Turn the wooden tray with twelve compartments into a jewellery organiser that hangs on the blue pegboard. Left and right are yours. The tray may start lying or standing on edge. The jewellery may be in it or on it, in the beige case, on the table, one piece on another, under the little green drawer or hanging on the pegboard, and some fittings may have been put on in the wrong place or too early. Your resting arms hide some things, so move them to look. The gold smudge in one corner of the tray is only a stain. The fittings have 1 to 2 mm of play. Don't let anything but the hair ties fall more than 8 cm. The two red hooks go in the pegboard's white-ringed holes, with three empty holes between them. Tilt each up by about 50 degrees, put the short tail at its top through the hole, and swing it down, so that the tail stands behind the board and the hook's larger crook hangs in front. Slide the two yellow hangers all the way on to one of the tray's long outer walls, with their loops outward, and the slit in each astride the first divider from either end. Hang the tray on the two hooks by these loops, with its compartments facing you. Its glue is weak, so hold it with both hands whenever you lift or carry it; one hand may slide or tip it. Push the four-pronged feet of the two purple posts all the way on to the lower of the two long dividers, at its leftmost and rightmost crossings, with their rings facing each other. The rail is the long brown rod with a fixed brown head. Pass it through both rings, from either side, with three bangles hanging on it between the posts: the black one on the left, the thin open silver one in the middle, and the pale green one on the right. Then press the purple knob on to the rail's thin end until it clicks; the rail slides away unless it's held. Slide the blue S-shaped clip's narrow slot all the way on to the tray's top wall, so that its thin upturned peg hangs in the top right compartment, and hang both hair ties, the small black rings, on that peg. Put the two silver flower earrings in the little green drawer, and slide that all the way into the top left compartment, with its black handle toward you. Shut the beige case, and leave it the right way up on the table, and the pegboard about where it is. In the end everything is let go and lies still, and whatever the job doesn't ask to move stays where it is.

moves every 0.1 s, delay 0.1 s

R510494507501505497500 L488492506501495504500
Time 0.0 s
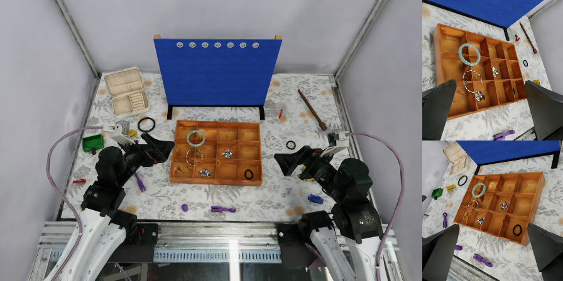C560 R559675340454522586581550531092 L464688355544521587574436478092

R519488514502510494500 L477484512502491507500
R519487514502510494500 L478483512503491507500
R522480515503511492500 L472472513505490509500
R527477515504512490500 L470468511506490511500
R529476515505513490500 L469467511506489512500
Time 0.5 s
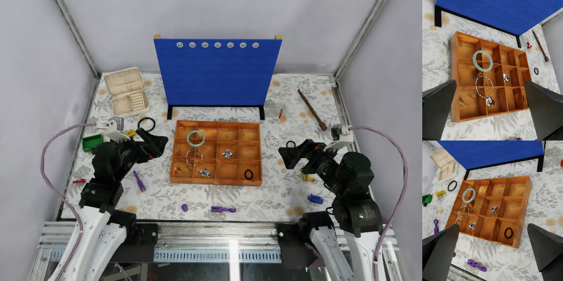C560 R565673345465525590587545521092 L456685359533525591580442487092

R533476516504515488500 L465466511505488513500
R534478515503514488500 L464469509504488514500
R533478514503514488500 L464471507503489514500
R538477513503515488500 L462470505503488514500
R537478512502515487500 L462470503502488515500
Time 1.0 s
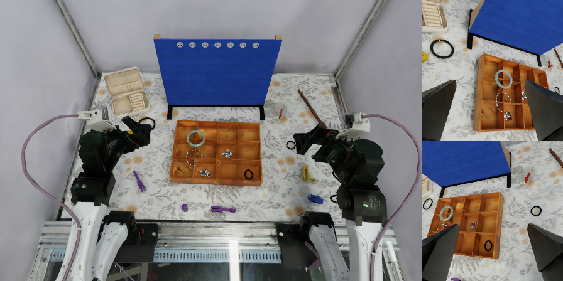C560 R577667351485527595594534505092 L443676363513525596589454500092

R535477510502513488500 L464471502502489514500
R538477509501514487500 L462470500501488515500
R540478508500515487500 L461470497500488515500
R538479506500514488500 L463471496499489514500
R539478505499514487500 L462470493499488514500
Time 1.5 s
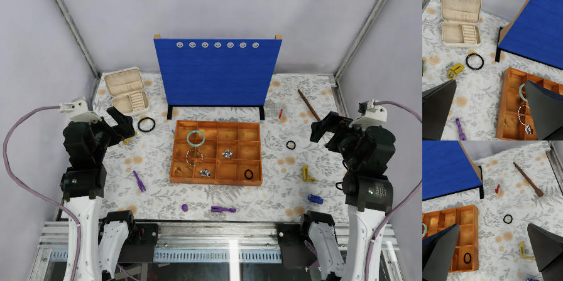C560 R591661356506529595597522488092 L428667364493527596594468516092

R542478503499515487500 L461471491498488514500
R540478502499514488500 L465474491498489514500
R541479500498514488500 L464472488497488514500
R538480499498513488500 L466474487496489514500
R536480497498512489500 L467474486496489513500
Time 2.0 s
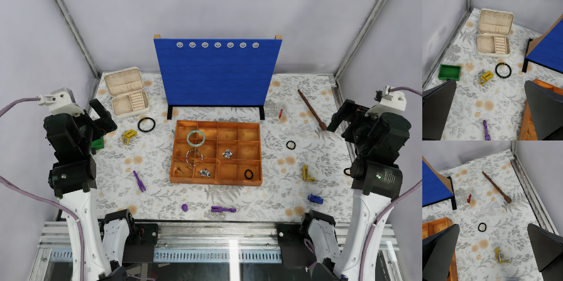C560 R605656358526532591595509470092 L414660361474529592593483531092

R526484497499509491500 L475478489498492510500
R515487496500506493500 L481482489498494508500
R506489496501503495500 L485483490498495507500
R503489496502502496500 L485481490499495507500
R503489496502501497500 L487481491499496507500
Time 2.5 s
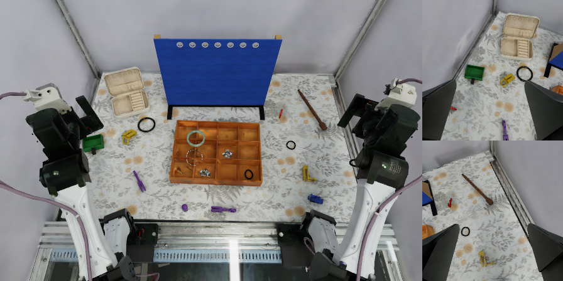C560 R612656359534534588593503463092 L405656358462531587591493542092

R502488496502501497500 L489483492500497506500
R501488497502500497500 L491484493500497506500
R500488497503500498500 L492484493501497505500
R500488497503500498500 L492483494501497505500
R500488497503500498500 L491482493501497505500
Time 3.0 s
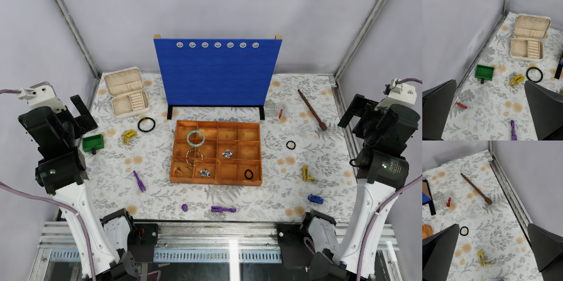C560 R612656359534534588593502463092 L402655356458531585589497545092

R500489498503500498500 L494483495501498505500
R500489498503500498500 L497485496501499504500
R500488498503500498500 L499487497502500503500
R500489498503500498500 L500487497502500503500
R500489498503500498500 L500487498503500503500
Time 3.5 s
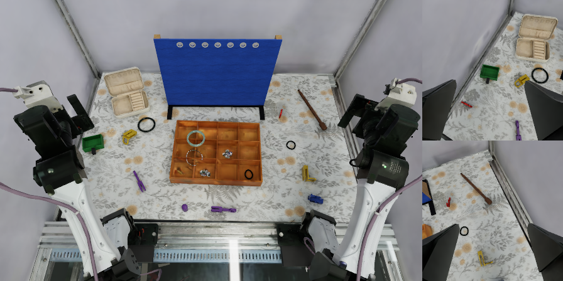C560 R612656359534534588593502463092 L400654355455532584588500547092

R500489498503500498500 L500486498503500503500
R500489498503500498500 L500486498503500502500
R500488498503500498500 L500486498503500502500
R500489498503500498500 L500486498503500502500
R500490498502500498500 L501486498503500502500
R500494498 L501486498503500502500
R500494498 L500488499503500502500
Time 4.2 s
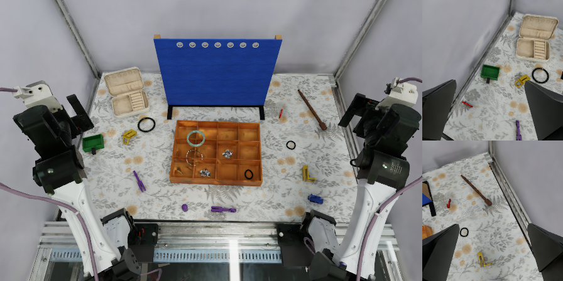C560 R612654359534533588593502463092 L400653355455531584588500547092

R500495498 L500491499
R500495498 L500492499
R500495498 L500492499
R500495498 L500492499
R500495498 L500492499
R500495499 L500492499
R500497499 L500492499
L500492499
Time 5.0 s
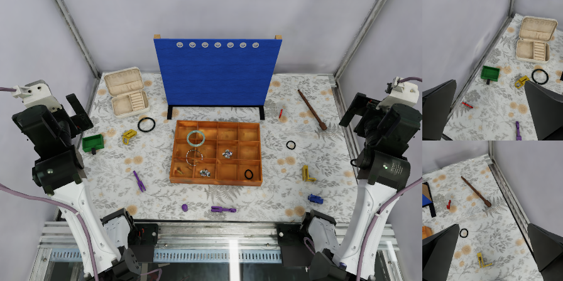C560 R612653358535532588593501463092 L400652355455531584588500547092

L501494499
L501497500
hold
hold
R491504511497495500460
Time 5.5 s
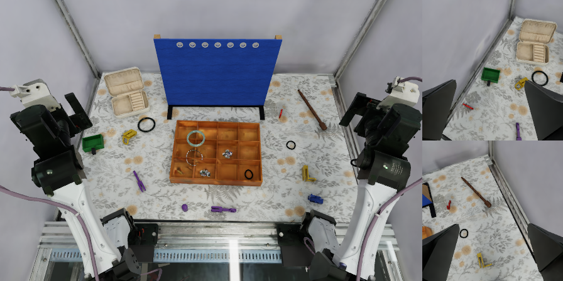C560 R612653358535532588593501463092 L400651355455529584588500547092

R481508522494489500460
R481509524494488500460
R477512529492485499460
R475517530490484499464
R474512526492485499480
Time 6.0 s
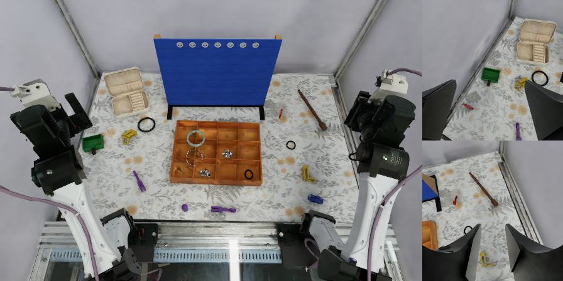C560 R606655366524538590597498475014 L400651355455529584588500547092

R470511526492484499500
R467512524493483499500
R468509522494484499500
R465513523493483499500
R463515523492482499500
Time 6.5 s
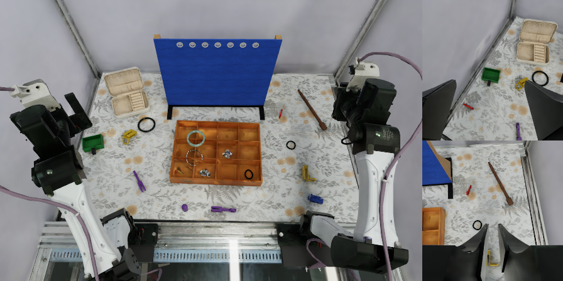C560 R596660375508547588600494494013 L400651354454529584588500548092

R464514520493483499500
R461516519493482499500
R459518517492482499500
R459516516493483499500
R457517515493482499500
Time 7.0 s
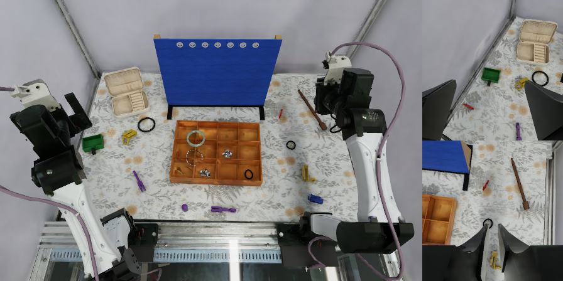C560 R582665383492555583599492515013 L400651354454529584588500548092

R456519513492482498500
R457517511493483498500
R455519510493483498500
R455520507492483498500
R455520506492483498500
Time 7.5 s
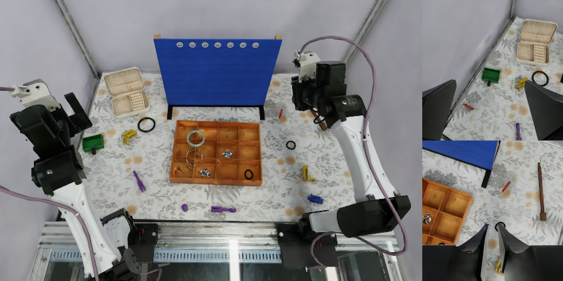C560 R567672388479562576594490534013 L400651355454529584588500548092

R454521505492482498500
R453523503492482498500
R453523500492482498500
R452523498493482499500
R452524496493483498500
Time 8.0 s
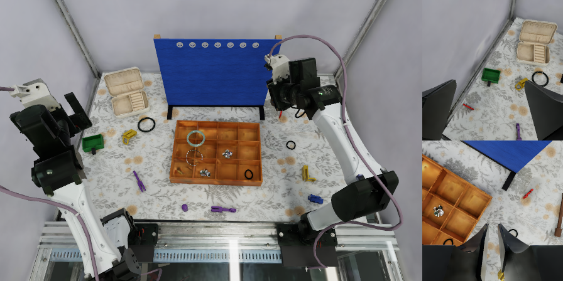C560 R551679390468569565584490553013 L400651355454529584588500548092

R453524495493483498500
R453524495493483498500
R453525493493483498500
R455525490492483498500
R454526487492483498500
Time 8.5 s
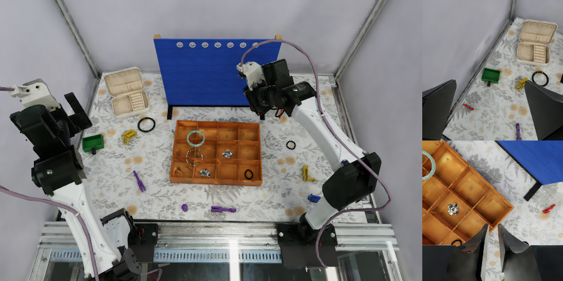C560 R535688389460575553572490568013 L400651355454529584588500548092

R455526486492483498500
R456527484492484498500
R457528482492484498500
R457528480493484497500
R458528479493484497500
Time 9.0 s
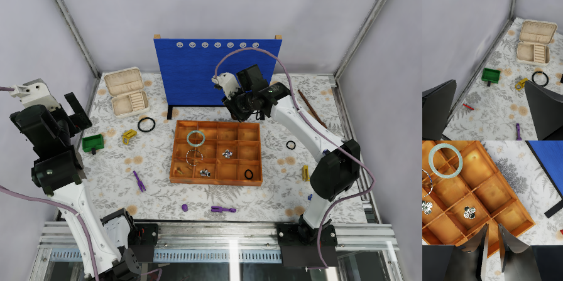C560 R520697385455580540558492581013 L400651355454529584588500548092

R459528478493484497500
R460529477492485497500
R462530476492485497500
R464531475492486497500
R467530474493487498500
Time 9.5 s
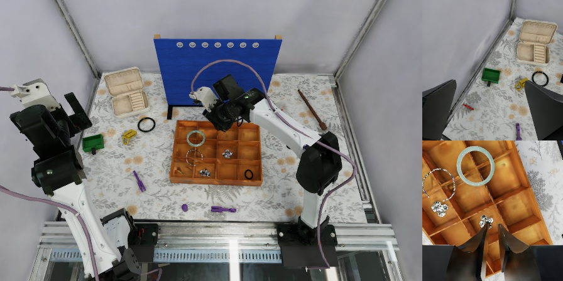C560 R505707379453584528543494590013 L400651355454529584588500548092

R472526477493488498500
R476522480494490499500
R481516486495492500500
R485515487496494500500
R486513488496495501500
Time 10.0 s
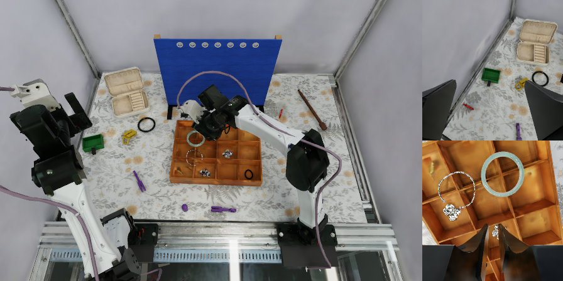C560 R499714374454587520534497594013 L400651355454529584588500548092

R486513489497495501500
R486514489497495501500
R486515490496495501500
R487516490496495501500
R488517489496495500500
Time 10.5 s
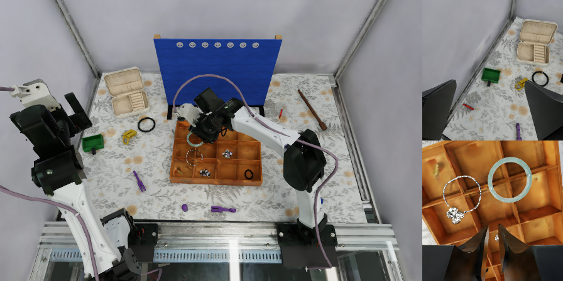C560 R496716373454587518531497595013 L400651355454529584588500548092

R488514490496496501500
R490511490496496501500
R492510491497497501500
R493508492497497501500
R493508492497497501500
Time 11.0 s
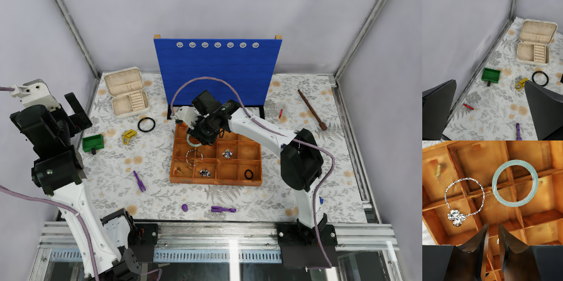C560 R495718372454587517530497595013 L400651355454529584588500548092

R494508492496497501500
R494508492496497501500
R494508492496498501500
R494508492496498501500
R494508492497498501500
R494508492497498501500
R494508492496498501500
R495509492496498501500
R495509492496498501500
R495509492496498500500
R495509492496498500500
R495509492496498501500
R495508492496498501500
R495508492496498501500
R495508491496498501500
R495508492496498501500
R495508491496498501500
R495508491496498501500
R495508492496498501500
R495508492496498501500
R495508492496498501500
R492514492496497501500
R489519492497497500500
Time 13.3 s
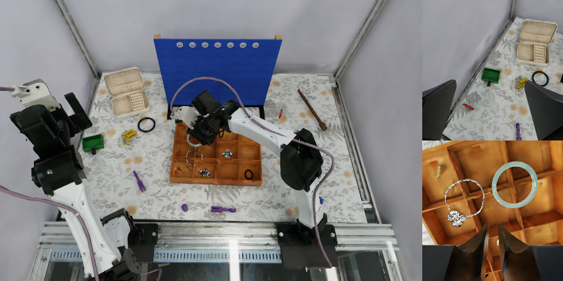C560 R494718372454587517529497596013 L400651355454529584588500548092

R489520493497498500500
R490520493497498500500
R492518493497498500500
R494518494
R495518494497499500500
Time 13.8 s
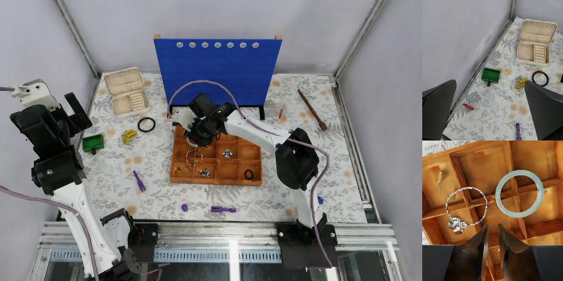C560 R491721372453587516528497596013 L400651355454529584588500548092

R495520493497499499500
R495520492497499499500
R495519492497499499500
R497517492497499499500
R498515493497499499500
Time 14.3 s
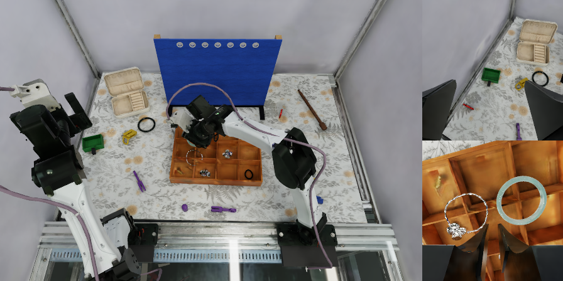C560 R489724372452586516527497596013 L400651355454529584588500548092

R500513493497500499500
R500513493497500499500
R501513492496500499500
R501512492496500498500
R501512492496500498500
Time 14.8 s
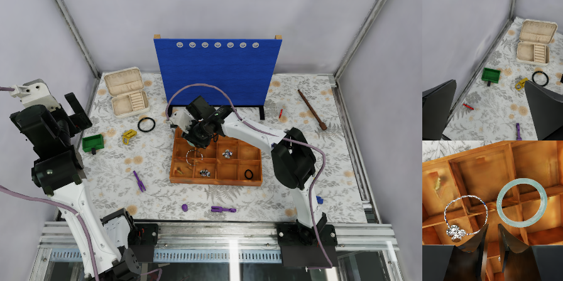C560 R489724372452586516527497596013 L400651355454529584588500548092

R501512492496500498500
R501511492496500499500
R501511492497500499500
R501511492497500499500
R501511492497500499500
R501510492497500499500
R500509492497500499500
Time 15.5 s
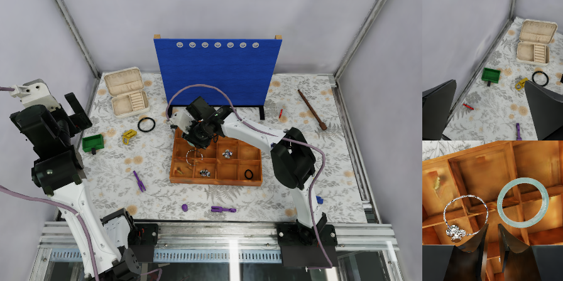C560 R489725372452586516527497596013 L400651355454529584588500548092

R500508493497500499500
R499504495
R499504497
R500504497
R500503497
R500504497
R500503497
R500503497
R500503497
R500504497
R500504497
R500503497
R500503497
R500504497
R500503497
R500503497
R500503497
R500503497
R500503497
R500503497
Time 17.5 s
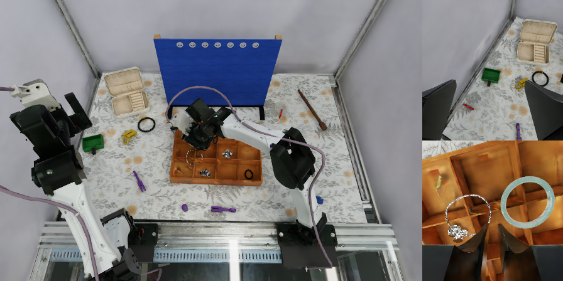C560 R489726371453587515527498596013 L400651355454529584588500548092

R500503498
R500503498
R500503498
R501501499
hold
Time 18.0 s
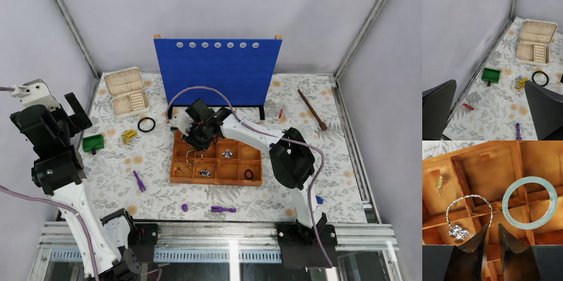C560 R489727371453587514527499596013 L400651355454529584588500548092

hold
R499505499
R498509500
R497511500
R496512501
R496508501
R495506502
R494505503
